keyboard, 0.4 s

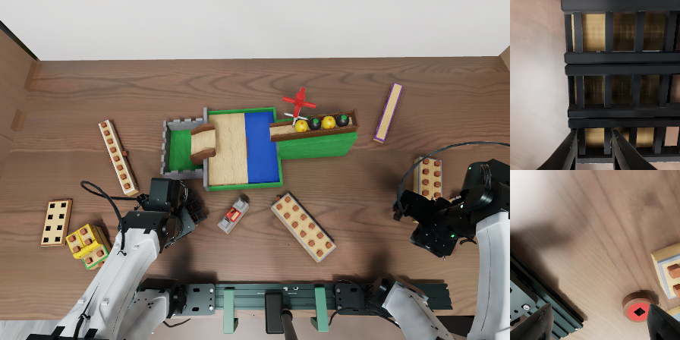R 366 660 90, 0 100 0, 59 0 81, 57. L -219 757 116, -9 98 15, 85 0 52, 22. Camera 806, -2 94 34, 100 2 0

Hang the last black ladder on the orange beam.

L> f1 k1 z12
